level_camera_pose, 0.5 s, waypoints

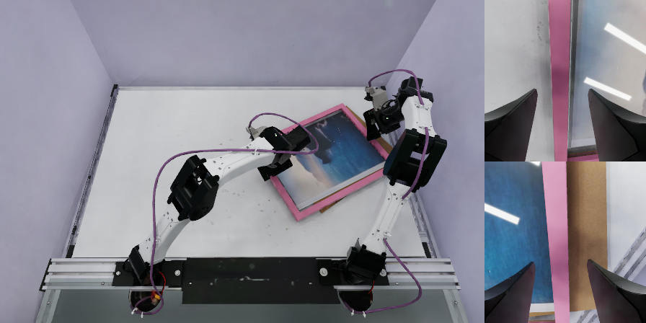R 490 876 636, -21 91 36, 89 2 46, 53. L 106 870 477, -7 90 43, 87 -15 46, 52. Camera 934, 0 86 51, 100 0 0
R622719409479591536589502546053 L526717369493590543587485546052

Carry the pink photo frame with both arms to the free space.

R622728410479591537589502546038 L526726372494589545588483545038
